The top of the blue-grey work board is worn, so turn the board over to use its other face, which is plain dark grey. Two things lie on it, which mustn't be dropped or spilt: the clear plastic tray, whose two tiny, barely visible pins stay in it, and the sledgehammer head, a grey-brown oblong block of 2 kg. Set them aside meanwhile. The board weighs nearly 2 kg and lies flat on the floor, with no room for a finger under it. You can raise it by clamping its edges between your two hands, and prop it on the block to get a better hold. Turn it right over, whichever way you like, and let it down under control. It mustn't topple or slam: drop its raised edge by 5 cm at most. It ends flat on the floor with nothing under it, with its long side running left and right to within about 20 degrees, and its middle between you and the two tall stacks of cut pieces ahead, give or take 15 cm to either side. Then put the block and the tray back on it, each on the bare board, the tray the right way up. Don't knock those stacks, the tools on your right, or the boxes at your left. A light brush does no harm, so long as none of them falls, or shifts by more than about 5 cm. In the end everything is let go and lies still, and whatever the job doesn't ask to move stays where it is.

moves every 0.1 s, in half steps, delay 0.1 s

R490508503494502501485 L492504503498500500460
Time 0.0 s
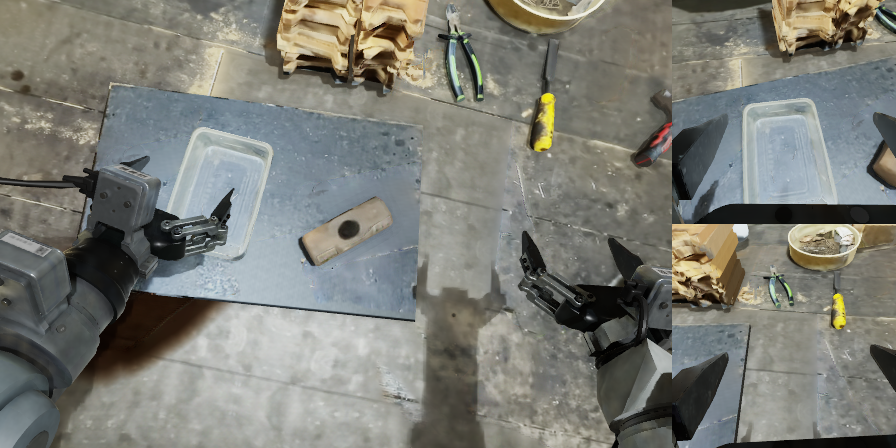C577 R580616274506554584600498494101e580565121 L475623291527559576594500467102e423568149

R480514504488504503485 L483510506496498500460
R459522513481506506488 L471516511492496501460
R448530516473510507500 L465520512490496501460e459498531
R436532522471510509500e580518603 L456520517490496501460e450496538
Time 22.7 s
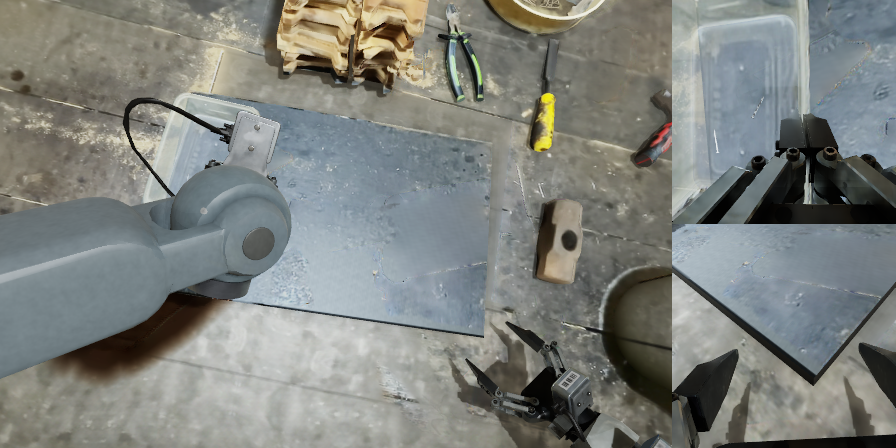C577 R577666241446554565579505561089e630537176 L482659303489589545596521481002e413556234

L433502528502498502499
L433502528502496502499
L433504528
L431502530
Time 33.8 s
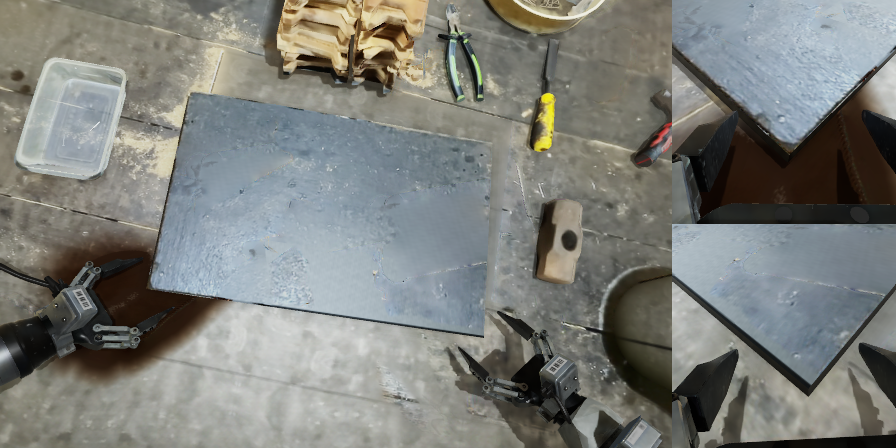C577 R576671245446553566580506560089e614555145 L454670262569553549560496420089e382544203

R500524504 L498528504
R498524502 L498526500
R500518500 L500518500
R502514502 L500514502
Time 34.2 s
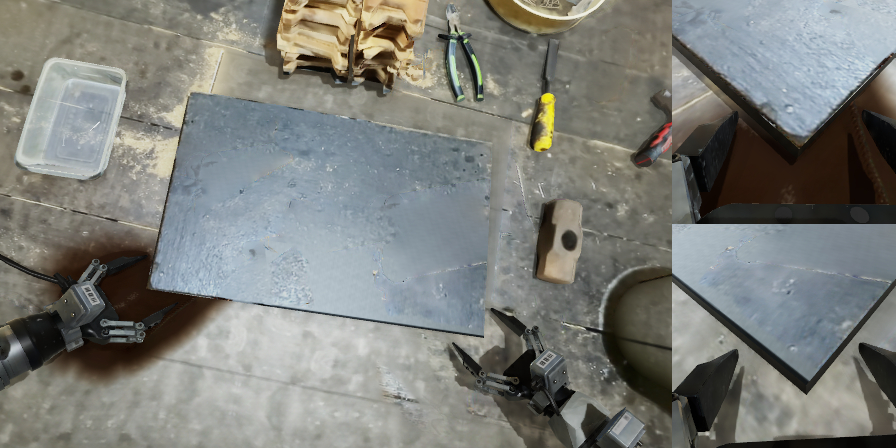C577 R575676246447553566580506560089e611558148 L453675263569554549560496420089e385549201

R500514500 L502514502e512518481
R498510500e486512498 L502510500e507514477
R498510500e486512498 L498512500
R504512502 L498516498
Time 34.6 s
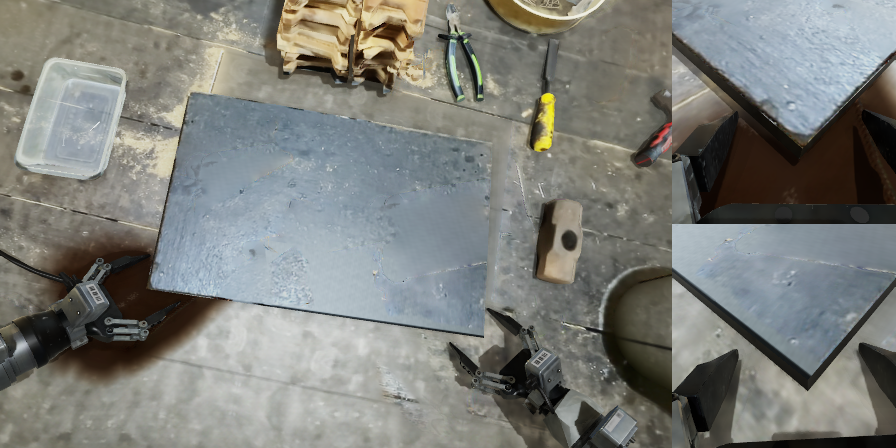C577 R575678246446553565579506561089e609560149 L454677264569553550560496420089e387552199

R504512502 L502514498
R502504504 L502506500
R502504500 L500506498e503504488
R502504498 L500506496e501504488
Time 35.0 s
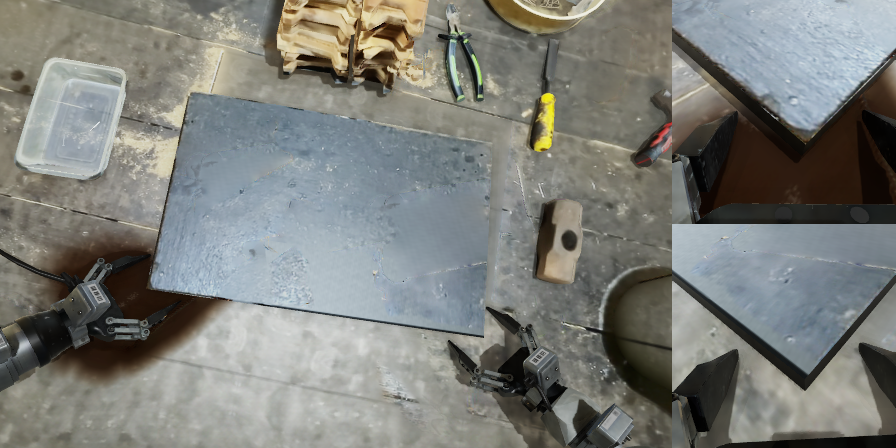C577 R575679246446553566580506560089e608562149 L454678264569553550560496420089e388553198

R502504498 L500506496
R502504498 L499506494
R502504498 L499506494
R502504498 L499506494
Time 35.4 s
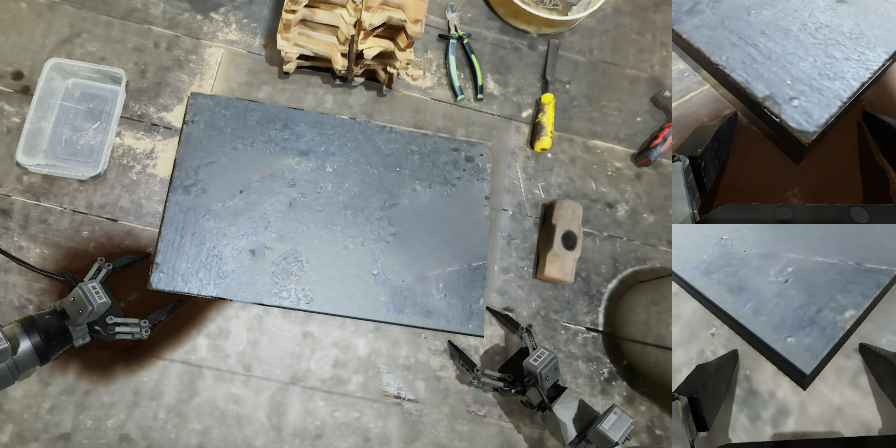C577 R575679247446553566580505560089e608562149 L454678264569553550561496421090e388553197

R502504498 L499506494
R502504496 L499504494
R502504496 L497504494
R502504496 L497504494
R502504496 L497504494
R502504496 L500504496
R494496497 L505496495
R488486499 L513486492
R482488498 L517486492
R480490504 L522488497
R483494506 L523490503e502506486
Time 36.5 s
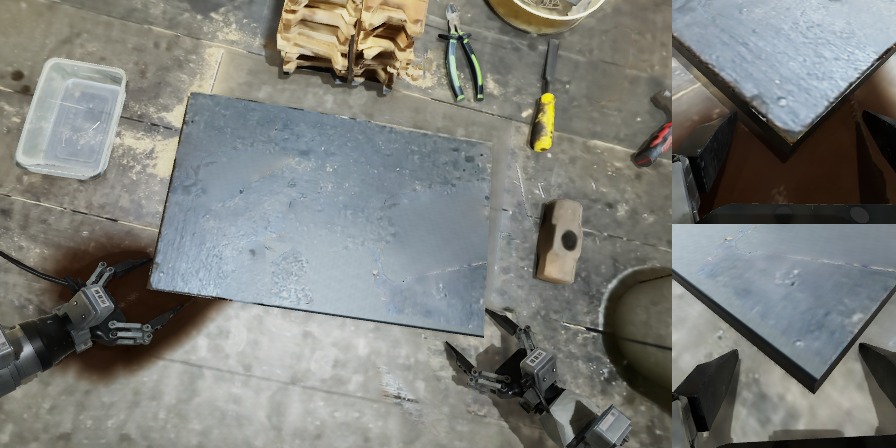C577 R574678246447554565580506560089e608561148 L455678262568555549561496421090e387552196

R486494504 L517492504e502506486
R490494503 L513490507
R490494503 L513490507
R490494503 L513490507
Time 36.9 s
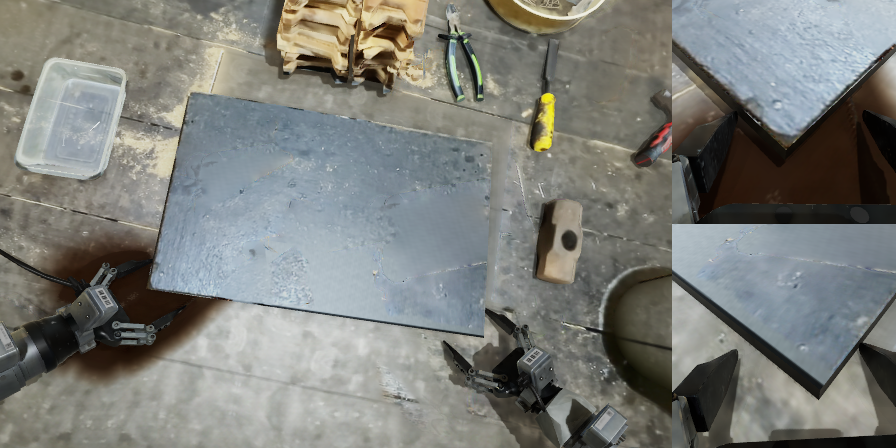C577 R573678246447554566580505560090e608561147 L456678262567555550561496421091e387553195

R490494503 L513490507
R490494503 L513490505
R492494503 L513490505
R492496503 L513492505
R492496501 L513492505
R494496501 L510492503
R494496501 L510492503
R494496503 L510492503
R494498503 L510494503
R494498501 L510494503
R494498501 L510494503
R494498501 L510494503
R494498503 L510494503
R494498503 L510494503
R494498501 L510494503
R484494504 L518492500
R472492505 L526488499
R466492506 L534488496
R458490505 L543486491
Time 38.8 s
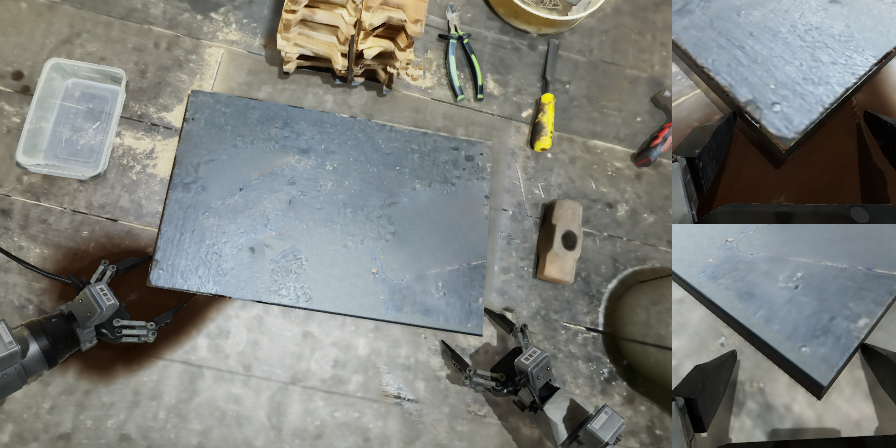C577 R572678247449555566581505559091e608560147 L456678263566555551562497422092e387552195

R462482502502496502500 L543478489502504496500
R462474500504494502500 L543470487504506496500e494496483
R464470500508490497500 L543466485508512499500e492492481
R464468500511488493500 L543464485512514501500
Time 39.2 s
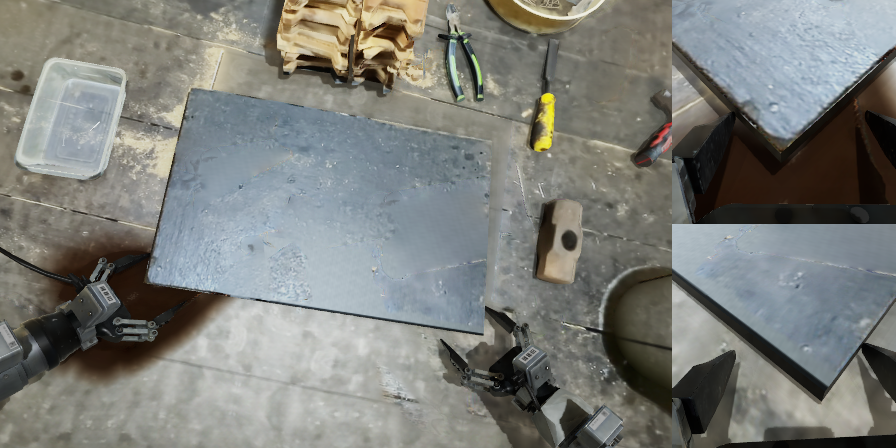C577 R572676247451556567581501559092e610559145 L456676264564556552562502422093e385551193

R464464500513488488500 L545462485515514504500
R462464500515488486500 L545460487517514506500
R460460507508500485500 L547456490511500509500
R459456511502512486500 L551452492507486511500
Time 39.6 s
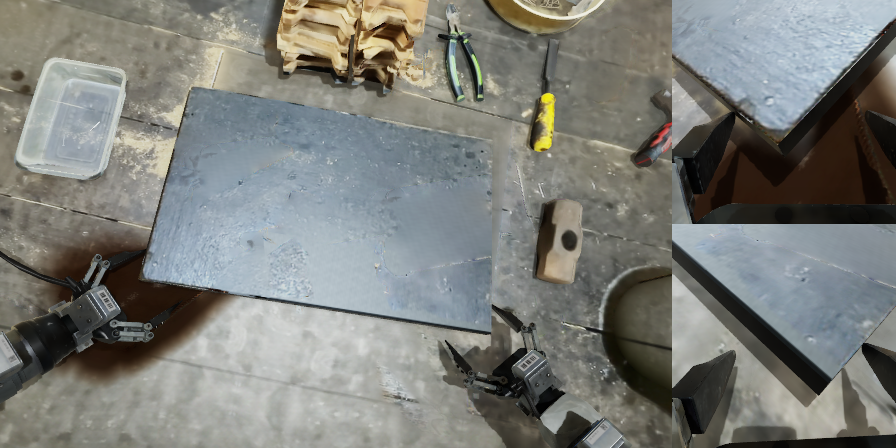C577 R572672248456558569578487561092e612556142 L455672265560558555559515420093e383547192

R457450515503520488500 L556448496505480511500
R458448519503522488500 L556446498503480510500
R460438523504524496494 L555434504502478500494
R461424531507526505494 L554422512503476490494e499498470
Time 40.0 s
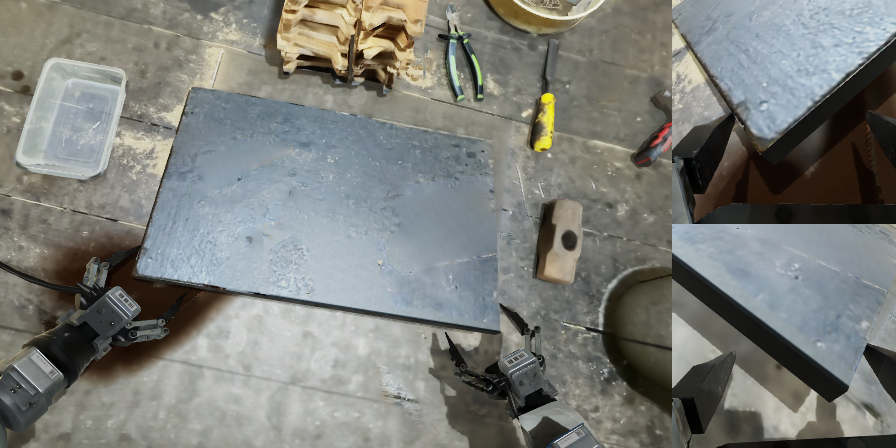C577 R572666250477563574585476547092e612552136 L456665267541563566569526433093e380544188

R466412536512520515488 L548410519508482481488e493490475
R472404537516512520489 L545402525511488475489
R481396546519506522483 L540394534511494473483
R486390552518506520486 L537388540511496473486
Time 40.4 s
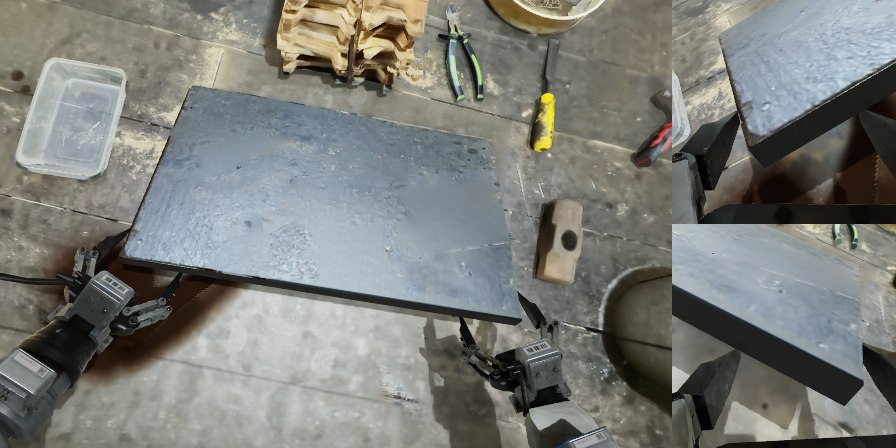C577 R573651256485557581593480531084e612551131 L457651273534556575581523446084e378541186

R491390559514502516481 L534388548507498477481
R493392563508500517486 L531392555502500480486
R498398569506496515483 L531398561500506482483
R499400575506492513488 L532400567502510484488
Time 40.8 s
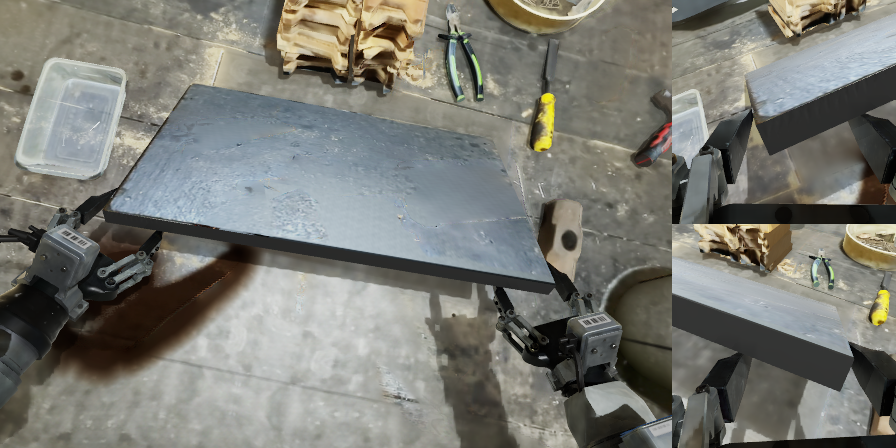C577 R576633267484550585596488525067e616547132 L457633285537550579586515451067e374533189

R501412580505490509491 L530410571503512488491
R502416584507490507494 L533414575503512490495e494484519
R507430576507490509500 L524430570501512488500e498494514
R512444567505488511500 L515442563500512486500
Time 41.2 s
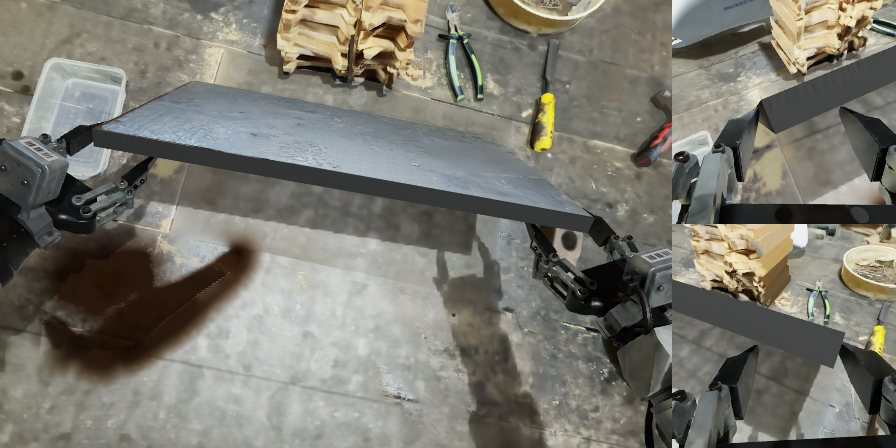C577 R579619282478547585596493529060e620546139 L459618300543547577584509447060e371527194

R517458558503488512500 L508454555501512488500
R521464562505486507514 L503462562503516492514
R526470567506482503500 L500468570505520493500
R527480555504486502496 L495478559504514496496
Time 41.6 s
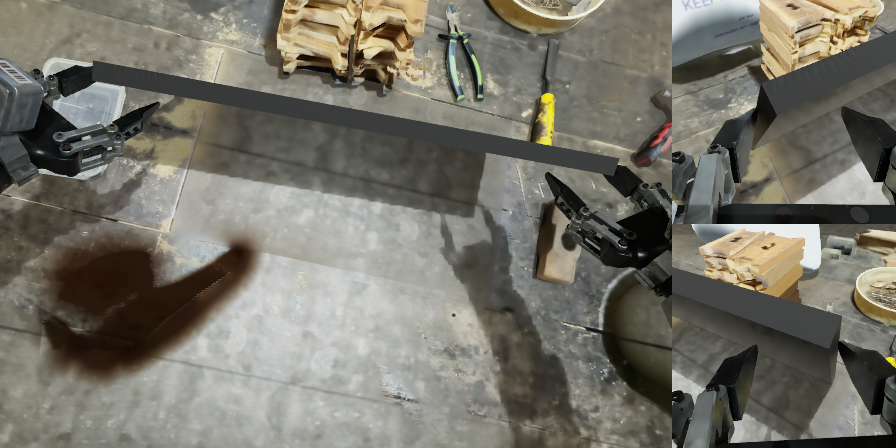C577 R580609296462541583591499542070e622547148 L462609312558542570577502436071e372528198

R536502546503490494489 L482496554509512505488
R536508546509486487490 L480508553511514511490
R535512544510486485500 L478512553514514513500
R537516540510488483500 L479514549516512514500
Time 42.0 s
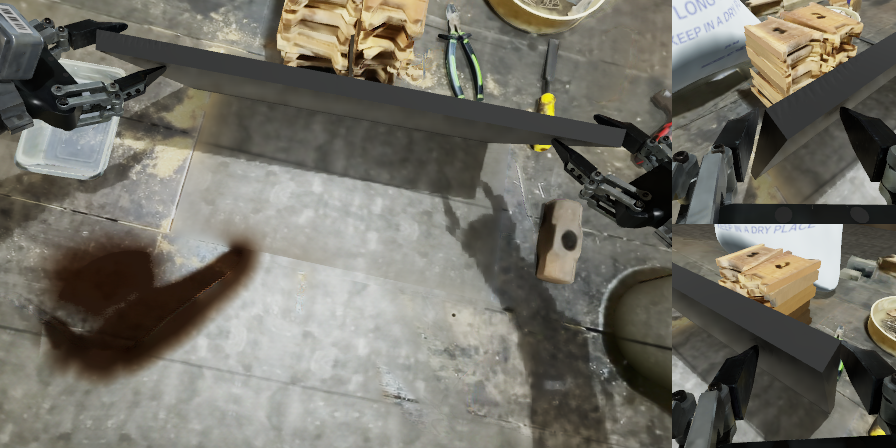C577 R581608303455539580585492552060e622549157 L463607320565539566569508428061e375533202

R532516537509490487500 L481516544514510513500
R530516537505492489500 L483514540509508509500
R530514533503496494500 L482512536505506505500
R527510527502500498500 L482510532502502502500
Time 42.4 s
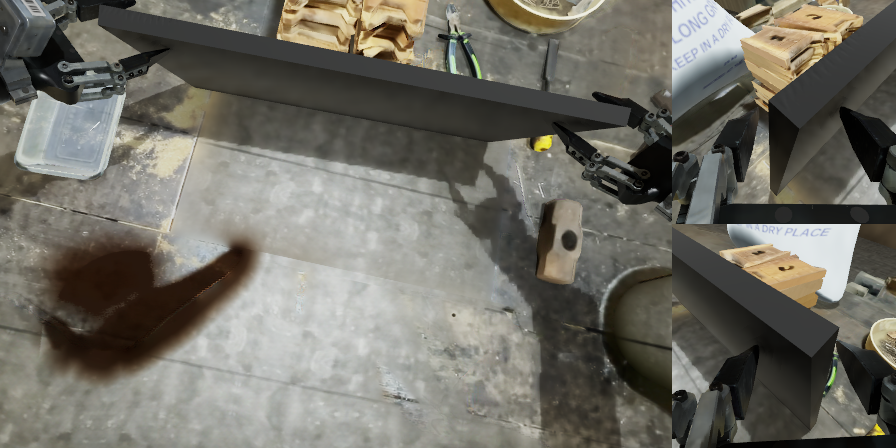C577 R583609310449537578578482559060e621551165 L464608326569537562560519422060e379538207

R518510516500502500493 L488510519500500502492
R509508509498504498493 L493510509500496502492
R504506504498504498494 L498508504498496502494
R502504504 L502508502
